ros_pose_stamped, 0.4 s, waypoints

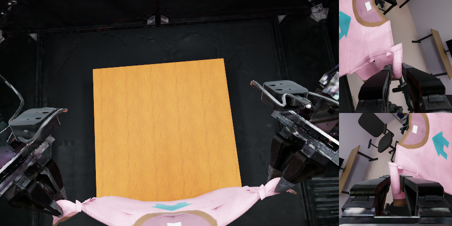R -172 -164 540, -69 58 -42, 65 25 -71, 12. L -178 176 543, -68 -60 -41, -65 25 72, 11. Camera -182 2 1051, 26 -2 -97, -8 -100 0
right_pose: {position: {x: -0.1724, y: -0.1642, z: 0.5403}, orientation: {x: -0.608, y: -0.586, z: 0.055, w: 0.533}}
right_gripper: {position: 0.0121}
left_pose: {position: {x: -0.1783, y: 0.1762, z: 0.5431}, orientation: {x: 0.611, y: -0.576, z: -0.051, w: 0.540}}
left_gripper: {position: 0.0112}

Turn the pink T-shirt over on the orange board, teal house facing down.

right_pose: {position: {x: -0.1725, y: -0.1640, z: 0.5406}, orientation: {x: -0.608, y: -0.585, z: 0.055, w: 0.534}}
right_gripper: {position: 0.0000}
left_pose: {position: {x: -0.1784, y: 0.1762, z: 0.5433}, orientation: {x: 0.611, y: -0.576, z: -0.051, w: 0.540}}
left_gripper: {position: 0.0000}
